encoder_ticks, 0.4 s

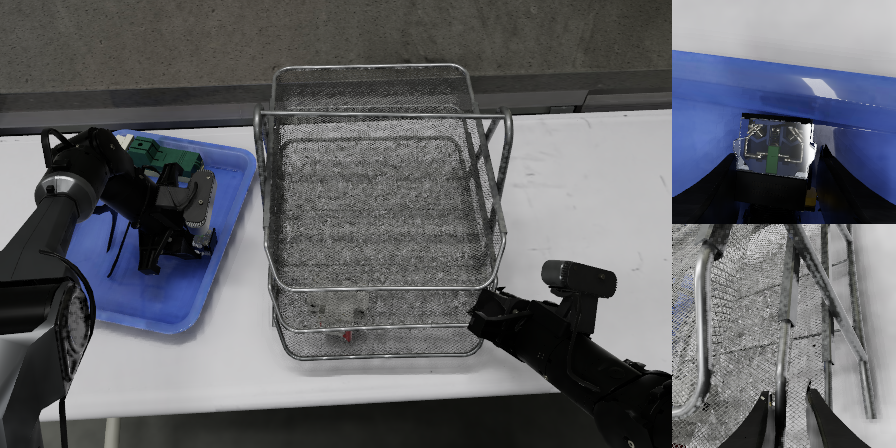R joints 26 84 -27 2 -22 36, 331 -136 114, 79 36 -50, 7 -86 -50, 16. L joints 4 137 -110 -24 64 112, 495 240 22, 11 -34 -93, -98 13 -16, 37. Camera 8 55 735, 58 -2 -82, -4 -100 0
2344,3001,1746,2066,1797,2459,16,2088,3610,800,1777,2781,3324,37

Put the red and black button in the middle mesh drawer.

2349,2967,1764,2057,1791,2476,12,2082,3568,828,1783,2779,3316,33
